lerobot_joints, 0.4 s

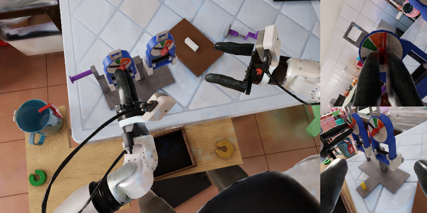R joints 31 -84 -17 -29 90 -10 25, 258 -166 214, 75 65 -15, 61 -76 -24, 74. L joints -62 45 -66 -38 -22 60 49, 337 4 214, 94 -33 11, -9 -53 -84, 6. Camera 141 43 680, 21 -13 -97, -54 -84 0
{"right_j1.pos": 31.2, "right_j2.pos": -84.5, "right_j3.pos": -17.5, "right_j4.pos": -29.3, "right_j5.pos": 89.9, "right_j6.pos": -10.1, "right_j7.pos": 24.7, "right_grip.pos": 90, "left_j1.pos": -61.6, "left_j2.pos": 45.1, "left_j3.pos": -65.8, "left_j4.pos": -38.1, "left_j5.pos": -22.2, "left_j6.pos": 59.8, "left_j7.pos": 49.5, "left_grip.pos": 8}

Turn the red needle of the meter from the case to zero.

{"right_j1.pos": 31.2, "right_j2.pos": -84.5, "right_j3.pos": -17.5, "right_j4.pos": -29.3, "right_j5.pos": 89.9, "right_j6.pos": -10.1, "right_j7.pos": 24.7, "right_grip.pos": 91, "left_j1.pos": -50.0, "left_j2.pos": 35.7, "left_j3.pos": -54.6, "left_j4.pos": -34.0, "left_j5.pos": -25.2, "left_j6.pos": 46.8, "left_j7.pos": 56.1, "left_grip.pos": 5}
